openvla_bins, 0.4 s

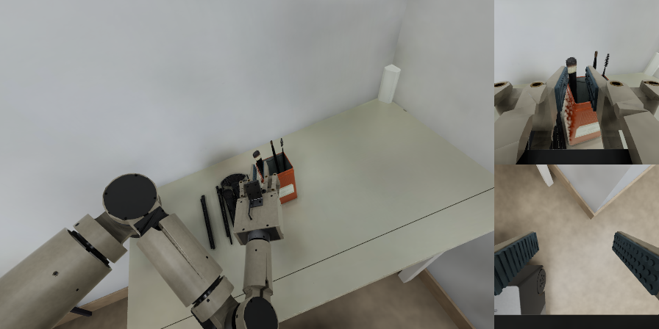R 642 529 486, 36 34 87, 90 14 -42, 76. L 30 12 550, 5 -62 78, 94 -23 -24, 21. Base. Head 25 53. Camera 607, -23 -62 -75

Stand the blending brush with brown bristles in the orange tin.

128 128 128 128 128 128 255 119 127 111 109 130 127 73 128 128 128 128 128
